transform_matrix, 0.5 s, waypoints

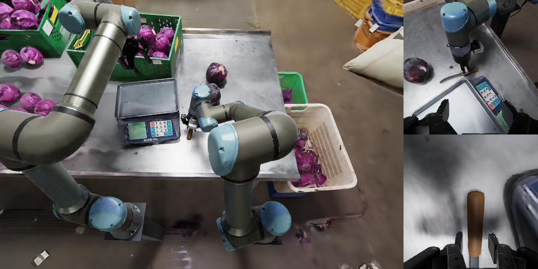R 482 29 25, 3 19 -98, 15 97 19, 38. L 543 212 392, -21 -40 -89, -89 46 0, 74. Camera -118 -44 1032, 48 1 -87, 3 -100 0
right matrix: -0.988 0.152 0.030 0.482 0.155 0.969 0.190 0.029 0.000 0.193 -0.981 0.025; gripper: 0.038
left matrix: -0.415 -0.886 -0.208 0.543 -0.788 0.464 -0.405 0.212 0.455 -0.004 -0.890 0.392; gripper: 0.074

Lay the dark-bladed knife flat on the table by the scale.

right matrix: -0.988 0.152 0.029 0.482 0.154 0.970 0.190 0.030 0.001 0.192 -0.981 0.022; gripper: 0.000
left matrix: -0.401 -0.892 -0.207 0.543 -0.793 0.452 -0.408 0.212 0.458 0.001 -0.889 0.392
